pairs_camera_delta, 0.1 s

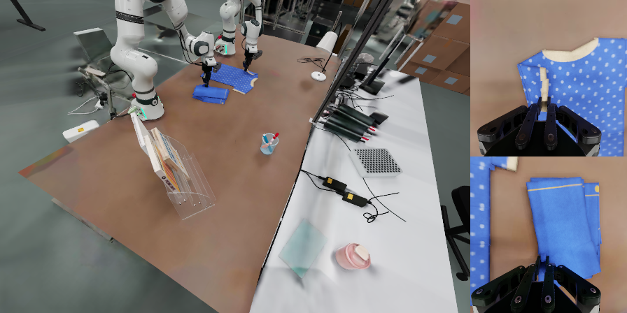R -222 -556 1419, -13 69 71, -24 67 -70, 16. L 95 -756 1576, -14 59 79, -53 64 -56, 12. Camera 869, 9 -58 -81

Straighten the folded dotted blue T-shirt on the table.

R: position x=+1 y=-3 z=-14 rotation rx=+0.3 ry=-0.6 rz=-1.2 grip=-16 | L: position x=+11 y=-33 z=-38 rotation rx=+1.0 ry=+2.4 rz=-0.9 grip=-12
